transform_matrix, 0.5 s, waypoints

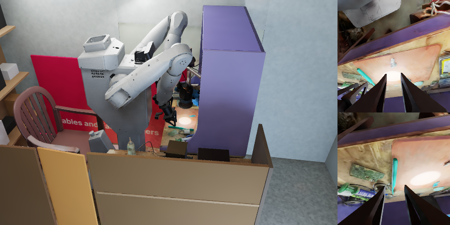R 304 -13 47, 43 4 -90, 11 99 9, 38. L 254 125 72, 28 -9 -96, 34 94 2, 29. Camera 433 -1598 1219, -9 82 -56, 99 11 0
right matrix: -0.896 0.115 0.429 0.304 0.144 0.989 0.036 -0.013 -0.420 0.094 -0.902 0.047; gripper: 0.038
left matrix: -0.895 0.345 0.283 0.254 0.334 0.939 -0.086 0.125 -0.295 0.017 -0.955 0.072; gripper: 0.029

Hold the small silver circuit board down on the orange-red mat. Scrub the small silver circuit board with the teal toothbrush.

right matrix: -0.895 0.133 0.425 0.305 0.161 0.986 0.030 -0.015 -0.415 0.096 -0.905 0.046; gripper: 0.039
left matrix: -0.857 0.406 0.318 0.257 0.384 0.914 -0.133 0.118 -0.345 0.008 -0.939 0.053; gripper: 0.028
